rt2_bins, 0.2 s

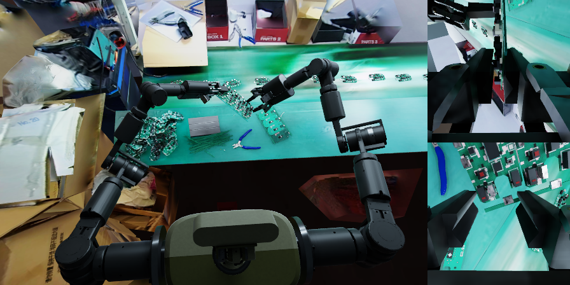R 611 -172 147, 9 54 -83, 73 53 42, 38. L 644 -37 226, 29 -81 -50, 5 54 -84, 8. Camera -8 44 1184, 40 -3 -92, -6 -100 0

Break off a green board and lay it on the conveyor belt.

0 128 128 128 128 128 128 149 128 128 127 128 128 128 255
